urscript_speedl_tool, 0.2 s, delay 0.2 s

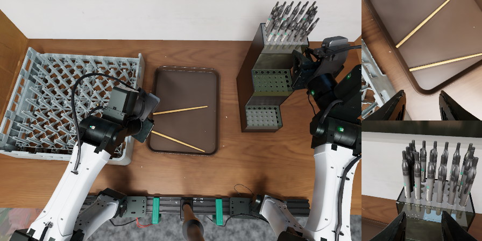R 310 494 360, -17 20 96, 98 0 18, 30. L -113 671 236, 28 88 39, 82 0 -57, 29. Camera 906, -1 94 34, 100 1 0

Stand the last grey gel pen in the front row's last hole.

speedl(in_tool([-0.006, 0.003, 0.005, -0.01, -0.03, -0.01]), a=5) # right
rq_move(173) # right
speedl(in_tool([0.000, 0.000, 0.000, 0.00, 0.00, 0.00]), a=5) # left
rq_move(174) # left
